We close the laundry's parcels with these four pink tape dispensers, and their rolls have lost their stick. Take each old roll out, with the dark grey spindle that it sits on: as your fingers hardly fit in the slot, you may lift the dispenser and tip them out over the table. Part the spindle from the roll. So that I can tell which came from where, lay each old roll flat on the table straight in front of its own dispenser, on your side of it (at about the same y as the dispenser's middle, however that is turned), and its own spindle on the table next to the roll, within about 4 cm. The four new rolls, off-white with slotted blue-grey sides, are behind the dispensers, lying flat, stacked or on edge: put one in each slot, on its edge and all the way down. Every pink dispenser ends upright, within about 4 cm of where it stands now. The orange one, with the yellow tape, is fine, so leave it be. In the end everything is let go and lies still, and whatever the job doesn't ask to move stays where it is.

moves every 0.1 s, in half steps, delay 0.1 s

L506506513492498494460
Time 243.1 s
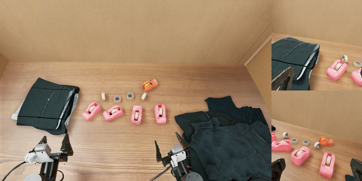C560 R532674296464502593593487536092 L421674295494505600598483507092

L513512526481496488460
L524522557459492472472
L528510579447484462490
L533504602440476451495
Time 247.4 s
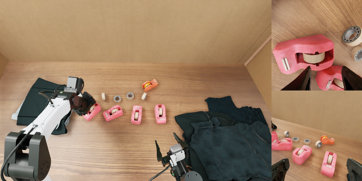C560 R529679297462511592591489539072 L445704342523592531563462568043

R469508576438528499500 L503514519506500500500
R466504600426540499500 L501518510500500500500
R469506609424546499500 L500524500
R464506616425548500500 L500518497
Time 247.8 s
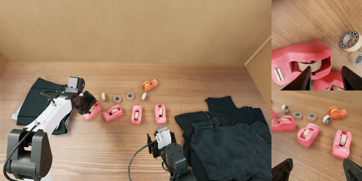C560 R521688308474559577595499532072 L445707345523592532563461567043

R454504619425548503500 L500506497
R442506624426546505500 L499506496
R435512625426544505500 L499506496
R436518617434540508500 L500506497
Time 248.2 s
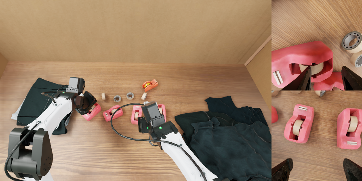C560 R515695324495593537600501509072 L445707345523592532563461567043

R433522608441536510500 L500506497
R445526579463528512500 L500504497
R456530559481522512500 L500504497
R473522527492514510500 L500506497
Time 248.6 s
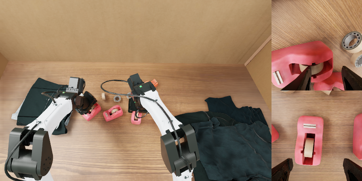C560 R506702336498600509600502495072 L445707345523592532563461567043

R482512519500510508500 L500506497
R489504512503506506500 L499506496
R491502511501504504500 L499506496
R492502510 L500506497
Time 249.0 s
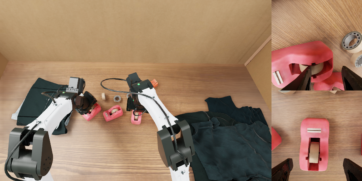C560 R505703337497600508600504492072 L445707345523592532563461567043

R492502510 L500506497
R494502511 L500504497
R494502511 L499506496
R494502511 L500506497
R494500511 L500506497
R494500511 L500506497
R495500510 L499504496
R495498510 L499506496
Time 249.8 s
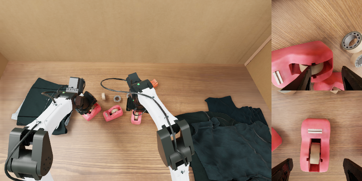C560 R504704337496600507600504492072 L445707345523592532563461567043

R495498510 L500506497
R495498510 L500506497
R495498510 L499504496
R495498510 L499504496
R495498510 L499506496
R498498507 L500504497
R498498504 L500506497
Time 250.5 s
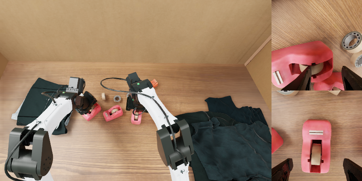C560 R504704338496600508600505491072 L445707345523592532563461567043

L500504497
L500504497
L500504497
L499506496
L499504496
L499504496
L500504497
R497514497496500498500 L500512497
R493526493495498497500 L500518497496500501500
R491538487490496495500 L500524494493500501500
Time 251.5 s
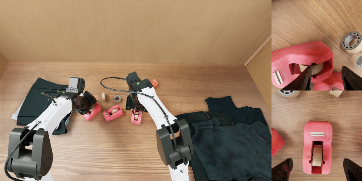C560 R504705338496600507599505491072 L445707345523592533563460567043

R491538484490496495500 L499528493493500501500
R494528487492496497500 L498530491493500501500
R494522487495496497500 L498532489490500501500
R492520488495496497500 L498534489490500501500
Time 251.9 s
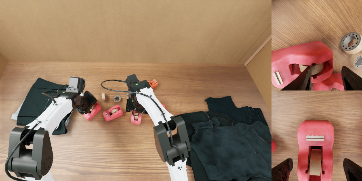C560 R504710337498600503600502491072 L446707346523592533562460567043

R494520487495496497500 L499534487490500501500
R495522488495498497500 L497536484489500502500
R495516488 L497536484489500502500
R495516488496498498500 L498534486489500502500
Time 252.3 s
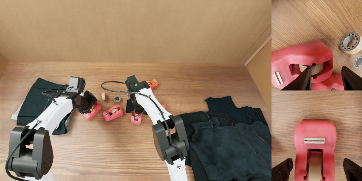C560 R504713337499600501600501491072 L446707346523591533562460567043

R495520488495498497500 L497532484490500501500
R495520488495496497500 L497532484491500502500
R495516488 L497532484490500504500
R495506491 L497532484490500504500
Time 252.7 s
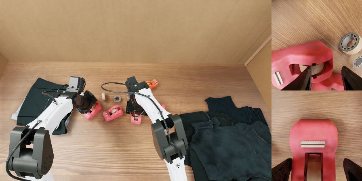C560 R504715336500600499600500491072 L446707346524591533562460567043

R493502493 L495532483490500504500
R493502493 L495532483490500504500
R493502493 L494532484490500504500
R493502493 L494532484490500504500
R493502493 L494532484490500504500
R495502494 L495532483490500504500
R497502494 L495532483490500504500
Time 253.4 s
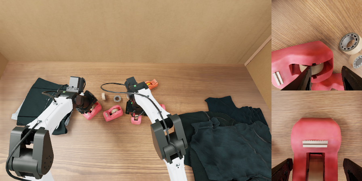C560 R503715336500600498600500492072 L446707346524591533562460567043

R502502496 L495532483490500504500
R502502496 L494532484490500504500
R502502496 L494532484490500504500
R502502496 L495532483490500504500
R502502496 L495532483490500504500
R502502496 L494532484490500504500
R502502496 L494532484490500504500
R502502496 L495532483490500504500
R502502496 L495532483490500504500
R502502496 L495532483490500504500
R502502496 L494532484490500504500
L494532484490500504500
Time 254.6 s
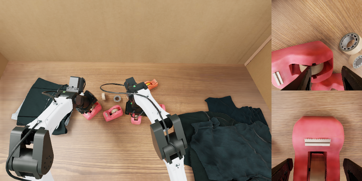C560 R503715335500600498600500492072 L446707346524591533562460567043

L494532484490500504500
L495532483490500504500
L495532483490500504500
R501498501500500500475 L498534489491500502500
R501498501500500500475 L499534493491500502500
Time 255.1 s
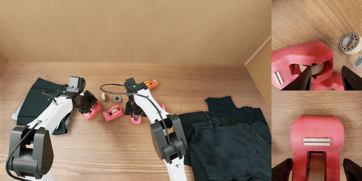C560 R503716335500600498600500492059 L446707346524591533562460567043

R500498503500502500488 L498540491490500501500
R501498501500502500495 L496546490489500502500
R500498503500514500495 L497550484486500502500
R500498503500528500495 L497554481484500503500
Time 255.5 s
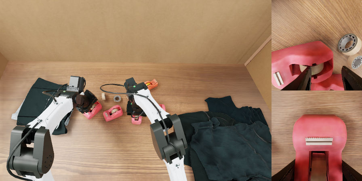C560 R503716335500600497600500490052 L446707348524591534562459567043

R501498501500544500505 L495548480487500504500
R501498501501556499500 L494542478487500504500
R501498501501564499500 L493536480490500504500
R501498501501558499500 L494534481490500504500
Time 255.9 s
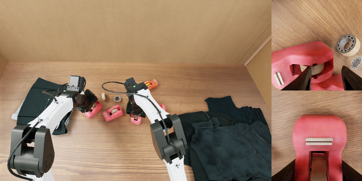C560 R503716335500600497596500471052 L446707348524591534562459567043

R503498503501580499500 L495534480490500504500
R503498503501602499500 L495534480490500504500
R503498503501622499500 L494534481490500504500
R504498504500634497500 L493534480490500504500
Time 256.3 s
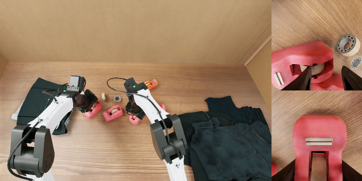C560 R503716335499600498570499429052 L446707348524591534562459567043

R505498503500632497500 L494534481490500504500
R505498503502628496500 L495534480490500504500
R505498503502606496500 L494534481490500504500
R507498505502584496500 L494534481490500504500
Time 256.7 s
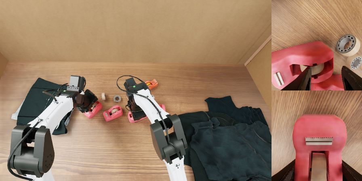C560 R502716334499600498526498404052 L446707348524591534562459567043

R508498503502556496500 L494534481490500504500
R510498505502534496500 L495534480490500504500
R510498505502520496520 L494534481490500504500
R510498505502512496520 L494534481490500504500
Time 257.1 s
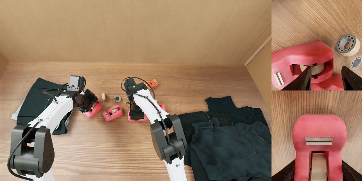C560 R502716334499600498506498400066 L446707348524591534562459567043

R510498505502508496511 L494534481490500504500
R510498505502506496500 L495534480490500504500
R510498505502506496500 L495534480490500504500
R510498505502506496500 L494534481490500504500
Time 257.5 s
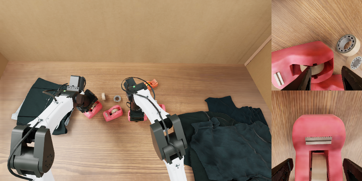C560 R502716334499600498505498400071 L446707348524591534562459567043

R508498506502504496500 L493534480490500504500
R510498505 L494534481490500504500
R508498506 L495534480490500504500
R508498506 L495534480490500504500
R508498506 L494534481490500504500
R508498506 L493534480490500504500
R508498506 L494534481490500504500
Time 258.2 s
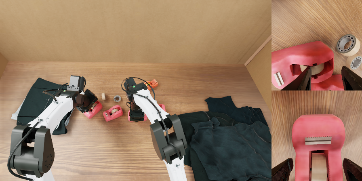C560 R502716334499600498504498400071 L446707348524591534562459567043

R507498507 L495534480490500504500
R505498506 L495534480490500504500
R505498506 L494534481490500504500
R505498506 L493534480490500504500
R505498506 L494534481490500504500
R505498506 L495534480490500504500
R505498506 L495534480490500504500
R505498506 L494534481490500504500
R505498506 L493534480490500504500
R505498506 L494534481490500504500
R505498506 L495534480490500504500
R504498507 L495534480490500504500
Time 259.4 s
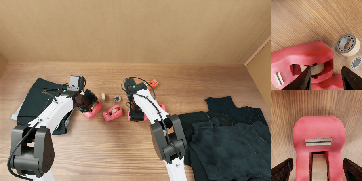C560 R503716335500600498503498400071 L446707348524591534562459567043

R503498506 L495534480490500504500
R500498506 L494534481490500504500
R498498504 L494534481490500504500
R498498504 L493534480490500504500
R498498504 L494534481490500504500
R498498504 L495534480490500504500
R498498504 L496532487491500502500
R500498506 L496528496494500503500
R500498506 L497534494491500502500
L498540491490500504500
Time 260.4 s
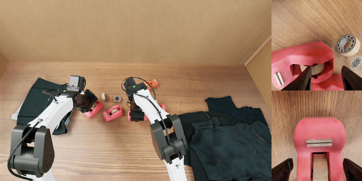C560 R503715335500600499503499400071 L447707348525591534562458566043

L495540488490500504500
L495544486489500502500
L494548484487500504500
L495540486490500504500
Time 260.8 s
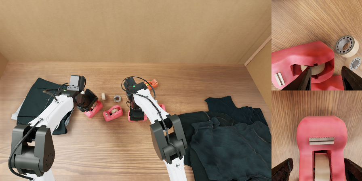C560 R503715335500600499503499400071 L447708349525591534562458566043

L495530486491500502500
L495514488
L496504490
L498504491
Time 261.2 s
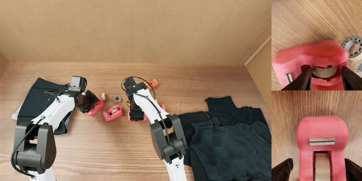C560 R503715335500600499503499400071 L447711348525592531562461568043

L498504491
L496504490
L496504490
L496504490
L498504491
L498504491
L498504491
L496504490
L496504490
L498504491
L496504493
L496504493
L496504493
L498504491
L498504491
L496502493
L497502494
L497502494
L497502494
L497502494
L497502494
L497502494
L499500496
hold
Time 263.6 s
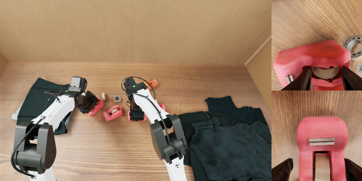C560 R503715335500600499503499400071 L447712347524592530562461568043

hold
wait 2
L499498499501500501495
L499496499501500501495
L500496500501500501494
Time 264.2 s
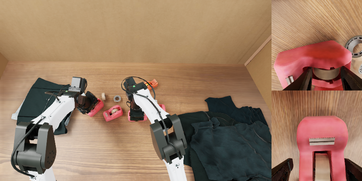C560 R503715335500600499503499400071 L446712347524592530562462568038

L501496501501500499494
L500494503501500499494
L500494503501500499494
L500494503501500499495
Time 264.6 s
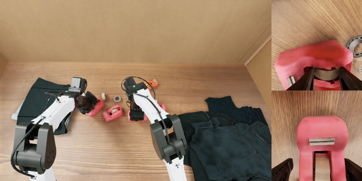C560 R503715335500600499503499400071 L446712347524592530562462568036

L501494501503500500507
L501494501
L501496501
L500496503
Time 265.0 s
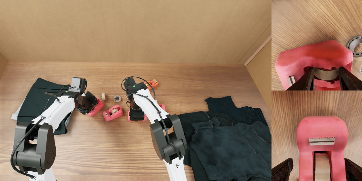C560 R503715335500600499503499400071 L446712347524592530562462568036

L500496503
L500494503
L500496503
L501496504
L501496504
L500496503
L500496503
L501494504
L500496503
L500494503
L500494503
L500496503
L500496503
L500496503
L500496503
L501494504
L500496503
L500496503
L500496503
L500496503
L500496503
L500496503
L502468514506500500500
L503440524510500499500
L500414527513500499500
